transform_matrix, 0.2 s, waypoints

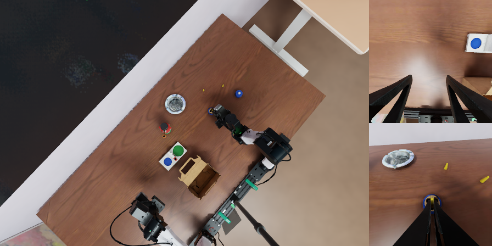R 401 -289 42, 84 -8 -54, -10 -100 0, 7. L 328 284 183, 25 1 -97, -1 -100 -1, 62. Camera 358 -5 1345, 10 -9 -99, -75 -66 -1
right matrix: 0.540 -0.096 0.836 0.401 -0.055 -0.995 -0.078 -0.289 0.840 -0.004 -0.543 0.042; gripper: 0.007
left matrix: 0.969 -0.010 0.247 0.328 -0.013 -1.000 0.009 0.284 0.247 -0.012 -0.969 0.183; gripper: 0.062

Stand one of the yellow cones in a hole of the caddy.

right matrix: 0.554 -0.095 0.827 0.397 -0.055 -0.995 -0.078 -0.288 0.830 -0.002 -0.557 0.036; gripper: 0.002
left matrix: 0.969 -0.012 0.247 0.327 -0.014 -1.000 0.007 0.284 0.246 -0.010 -0.969 0.183; gripper: 0.061
